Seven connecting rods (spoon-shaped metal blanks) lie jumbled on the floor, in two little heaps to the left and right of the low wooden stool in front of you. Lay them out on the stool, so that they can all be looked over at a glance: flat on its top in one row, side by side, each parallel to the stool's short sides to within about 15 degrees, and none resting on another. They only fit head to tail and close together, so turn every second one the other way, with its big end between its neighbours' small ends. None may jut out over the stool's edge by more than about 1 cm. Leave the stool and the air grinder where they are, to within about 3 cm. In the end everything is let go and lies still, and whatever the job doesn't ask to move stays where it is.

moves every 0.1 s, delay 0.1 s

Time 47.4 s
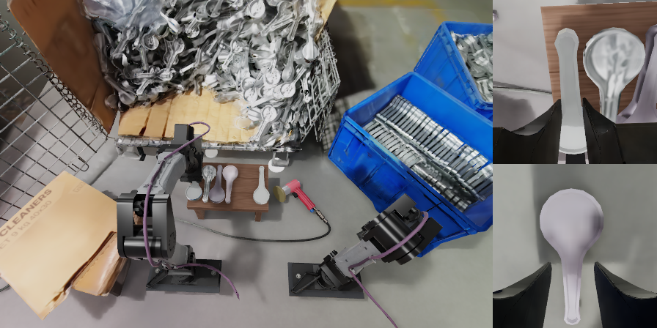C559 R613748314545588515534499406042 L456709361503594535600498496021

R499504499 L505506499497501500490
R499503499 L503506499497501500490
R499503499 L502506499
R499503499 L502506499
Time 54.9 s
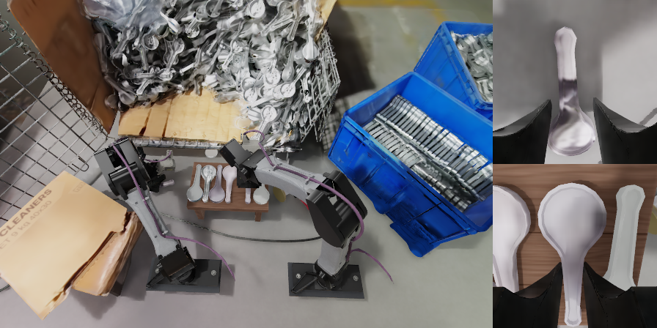C559 R503710359502588547600498498020 L409749373541591505534490407044

R509503498 L502499503
R507502497 L502499503
R507502498 L501499503
R507502498
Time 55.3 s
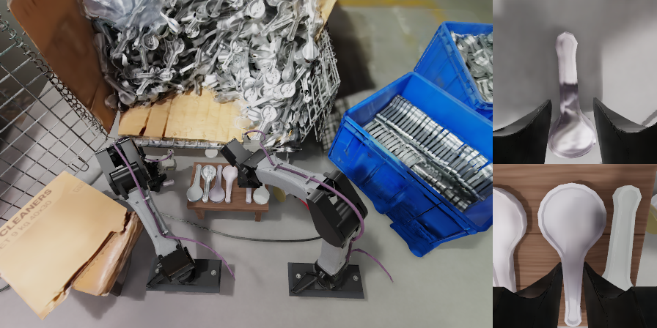C559 R503710359503589546600499497020 L410749374541591505534490406044

R505502498 L498500501
R504502498 L497500501
R503502499 L498500500
R503502499 L498499500
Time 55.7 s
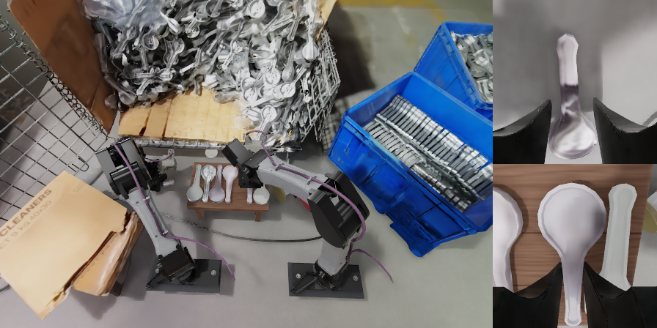C559 R504710359503589546600499497020 L410749374541591505534490406044

R502501499
R502501500
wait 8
R501501500501500499514 L500500501501500500460
R501501500501500499513 L500500501501500500460
R501501500500500499510 L500500499500500500477
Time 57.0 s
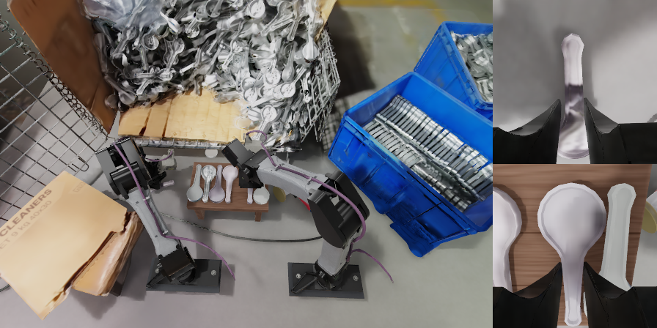C559 R506711358505589546600496497031 L409749375540591506534491406022

R496498501 L501499499500500499480
R496498501 L501499499500500500480
R495498501 L500500500500500500480
R495495502501500503500
R495491502502500503500
R495481502504500505500 L499494502501500501490
R494471503506500508500 L498488504502500501490
R493459504509500510500 L497475505504500502490
R493452504511500512500 L496462507506500503490
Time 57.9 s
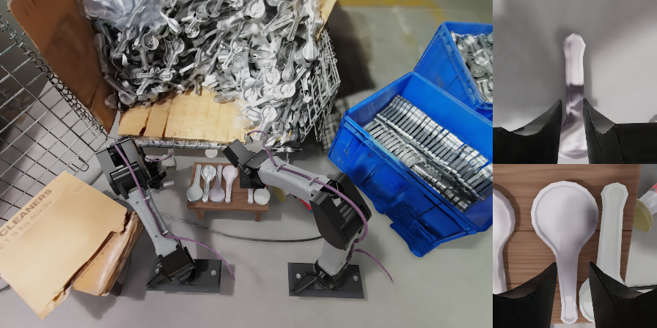C559 R505707359503587549600499497031 L409749375540591506534491406022

R516457500508500509500 L499438507505495503490
R540463495504499506500 L502421506504490502490
R561473490500499502500 L511413505503483500490
R564479488499497502500 L517411507503478500490
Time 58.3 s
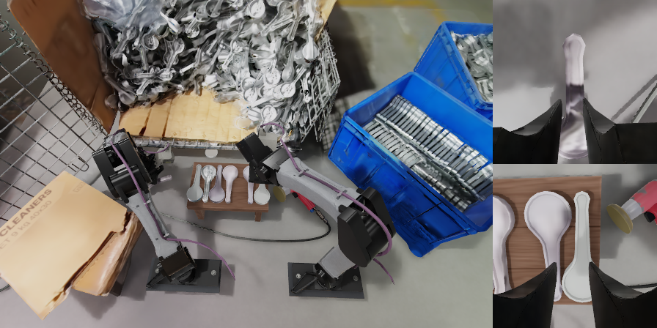C559 R519696358502584554600503493031 L410730374540591509540491409022

R564484486498494501500 L533416504503474499490
R563486485497493501500 L546422502502472498490
R563487485497491501500 L560435495501470495490
R561487486498490501500 L568448488498468493490
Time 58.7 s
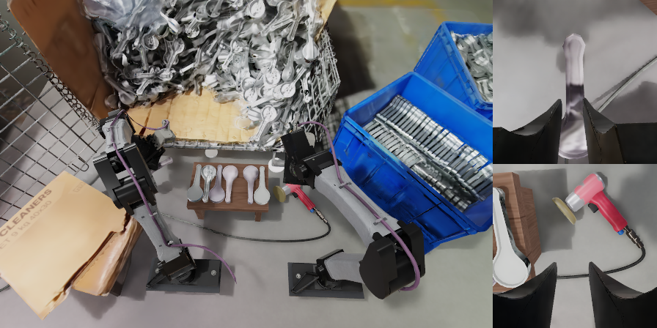C559 R546691353506586550599499489031 L423705375536591522560495420022

R560487487499489501500 L571463485497466492490
R559487488499488501500 L570471486498466492490
R557489489500488502500 L569478484497466492490
R555488492501487502500 L566483482496466493490
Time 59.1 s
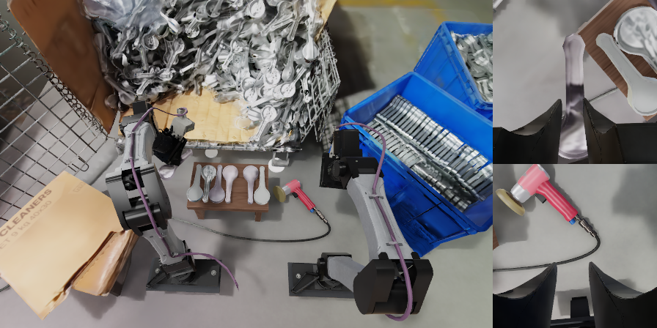C559 R572689347510589544599496487031 L447695372534588532579492439022

R539489498504486502500 L564488482496466494490
R526489505506486502500 L562492483497465495490
R508490510506487503500 L562497484498465496490
R499490512506490503500 L562501484498465497490
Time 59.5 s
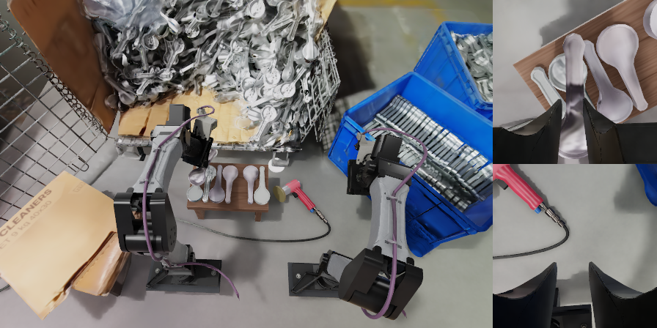C559 R586690342508590542600495492031 L472693367530587539590487459022

R493489513506492503500 L560508485498466497490
R493489512506495503500 L557513488500466498490
R494489512506496503500 L538518492501470499490
R494489511506497504500 L520521497501474500490
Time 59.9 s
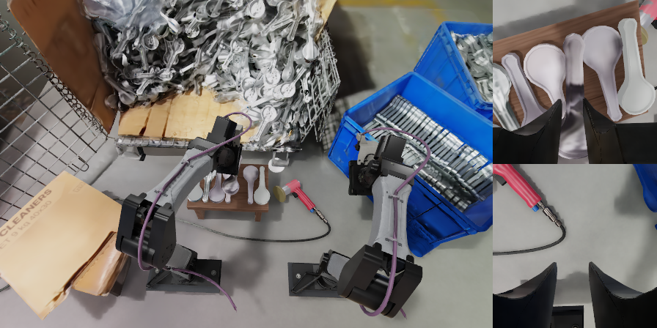C559 R586689343505590544600496497031 L496696361525586544596483479022

R494491509505498503500 L502517501500481502490
R496495506503499502500 L494511503500486503490
R498497504 L493504503502491503490
R499498503 L494502502502494503490
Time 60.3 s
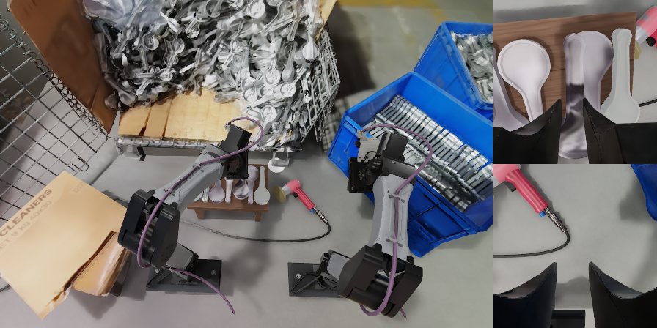C559 R584687345502588547600498499031 L497700362519587546598483493022

R500499502 L495502501502496503490
L495501502502497502490
L496501501501498502490
L497500501
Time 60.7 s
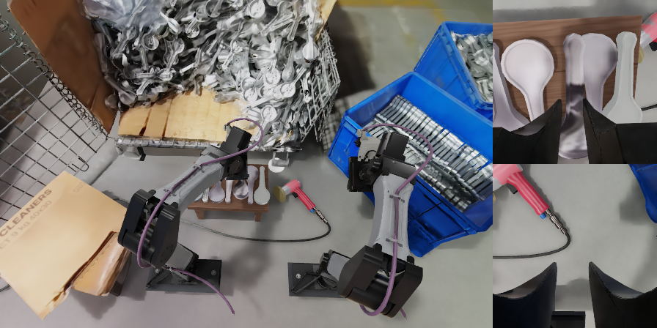C559 R584687345502588548600498499031 L496701362516587547599484495022

L498499501
hold
hold
hold
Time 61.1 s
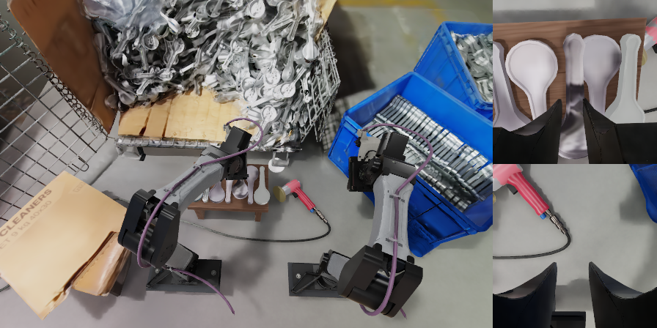C559 R584687345502588548600499498031 L495701362515586548599485496022

L501504499499499500490
L502508498497497501490
L501514498496497502490
L500520498494498503490
L499521497493499503490
L499521497493500503490
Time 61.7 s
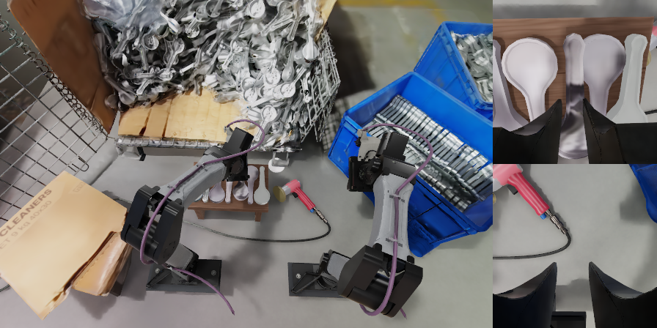C559 R584687345502588548600499498031 L496705362512589545599487499022

L499517497495500503490
L499514497496500502490
L499509498497500501490
L500507499
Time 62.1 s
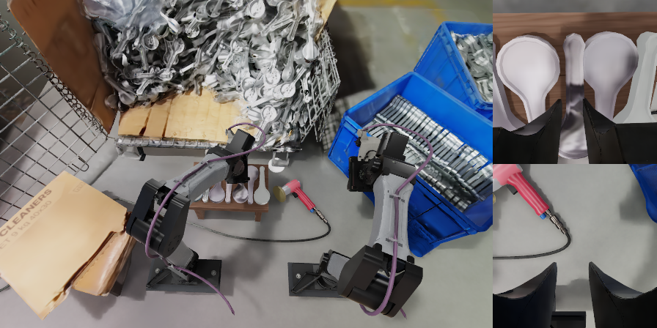C559 R585687345502588547600498498031 L495708361510590541599489499022

L500506499
L500506499
L500505499
L500505499
L500504499
L500503500
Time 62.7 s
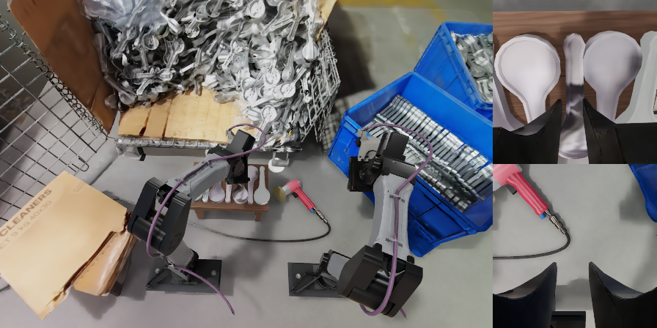C559 R585687345503588547600498498031 L495709361509591540600490499022

hold
hold
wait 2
L501500499500500500514
L501500499500500500511
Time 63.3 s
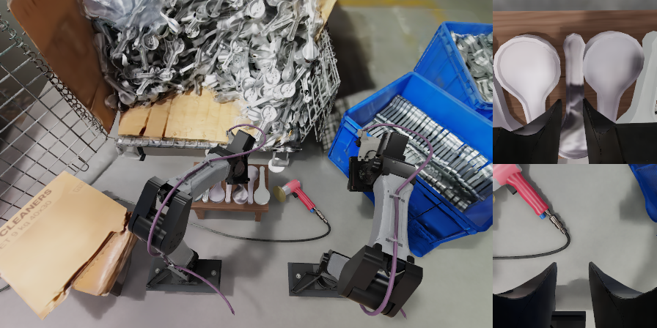C559 R585687345503588547600498498031 L495710361509591540600490499022

L500500500500500500509
hold
hold
hold
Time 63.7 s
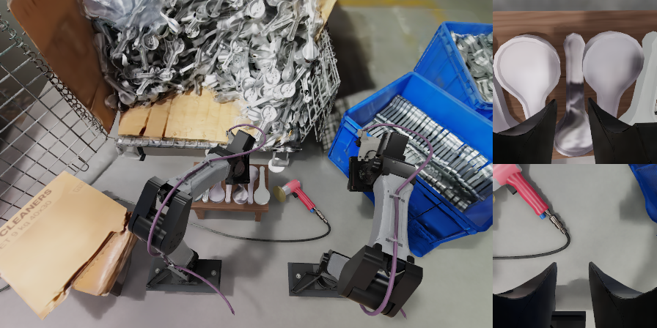C559 R585687345503588547600498498031 L495710361509591540599490499032

L500496500
L501493501502500499500
L501483502505500497500
L502473503508500496500
L502461503511500494500
L502456503513500493500
L486449499506501499500
L470445495498501505500
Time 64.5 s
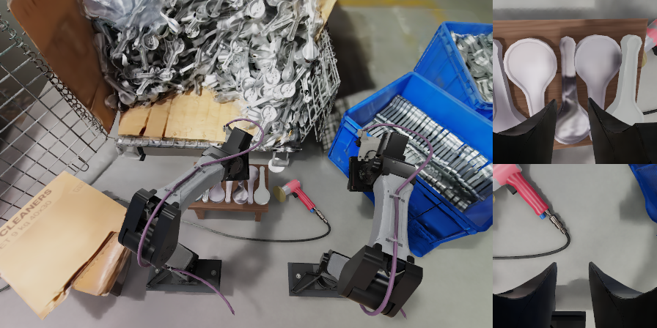C559 R585687345503588547600498498031 L495699360513587547599486498032

L458439499495502509500
L451435505496503511500
L458450505498505510500
L468468506500506508500
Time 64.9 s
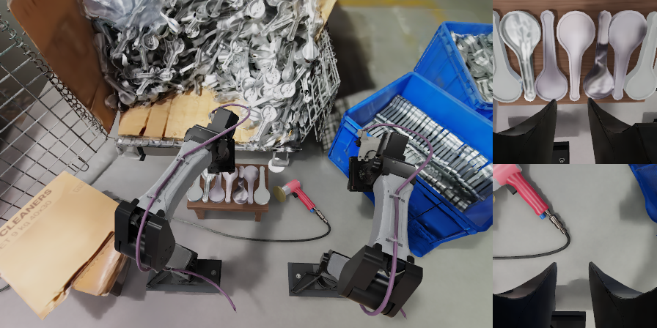C559 R585687345503588547600498498031 L480681358503593538600496501032

L481485504500505505500
L489491503501504503500
L494492503501503502500
L496492503
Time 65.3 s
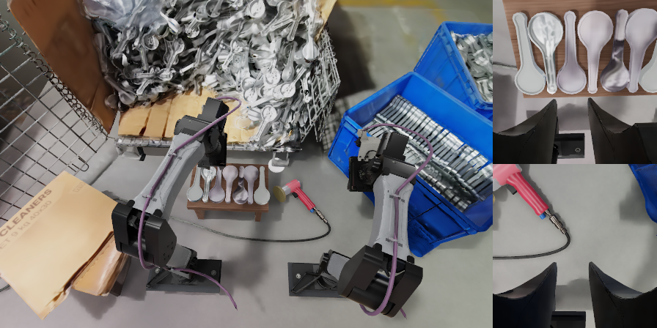C559 R585687345503588547600498498031 L476679358501593536600500497032

L496492503
L496492504
L497494503
L498497502
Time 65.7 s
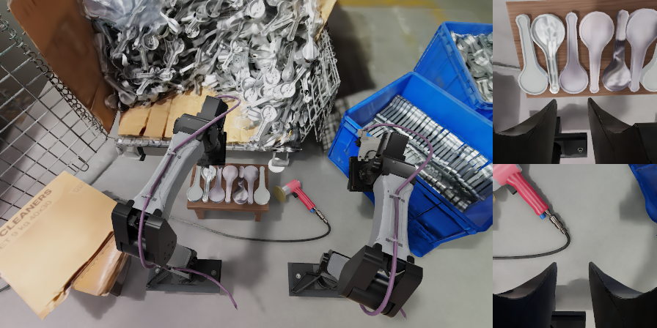C559 R585687345503588547600498498031 L476678359501593537600500497032

hold
hold
hold
hold
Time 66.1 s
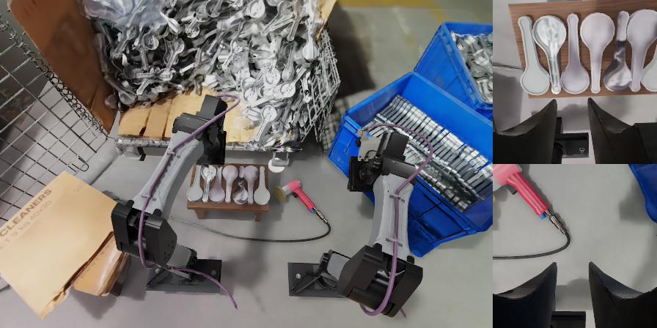C559 R585687345503588547600498498031 L475677359501593537600500496032

hold
hold
hold
hold
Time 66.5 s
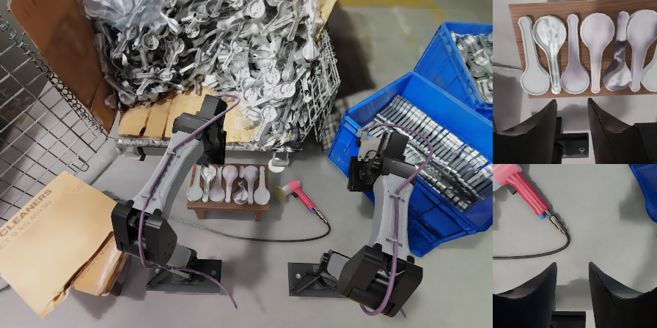C559 R585687345503588547600498498031 L475677359501593537600500496032

hold
hold
hold
hold
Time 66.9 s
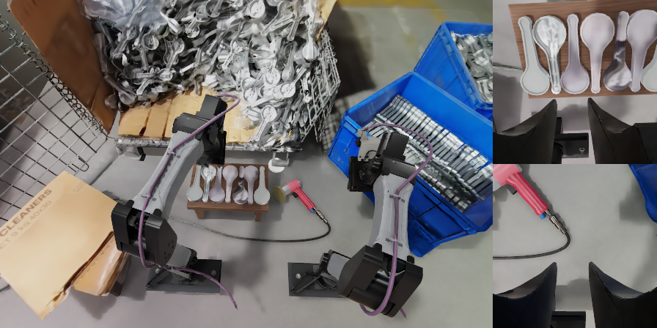C559 R585687345503588547600498498031 L475677359501593537600500496032

hold
hold
hold
hold
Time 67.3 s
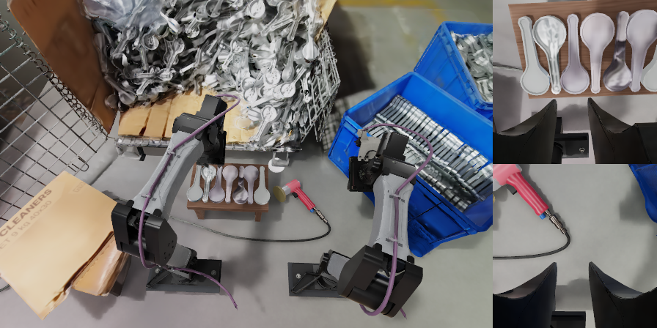C559 R585687345503588547600498498031 L475677359501593537600500496032

done
